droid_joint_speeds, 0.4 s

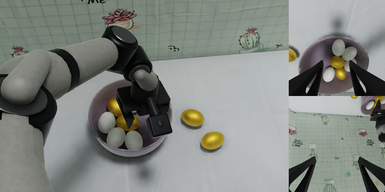R joints 50 71 127 -142 6 -67 -67, 279 -248 400, 80 3 -60, -1 100 3, 89. L joints -81 8 -97 -61 -7 -35 -64, 417 13 114, -15 12 -98, -15 98 15, 55. Camera 23 81 848, 53 -10 -84, -19 -98 0

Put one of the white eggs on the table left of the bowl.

[0.00, 0.00, 0.00, 0.00, 0.00, 0.00, 0.00, 0.01, 0.17, -0.02, -0.09, 0.04, -0.14, 0.12, 0.13, 0.40]
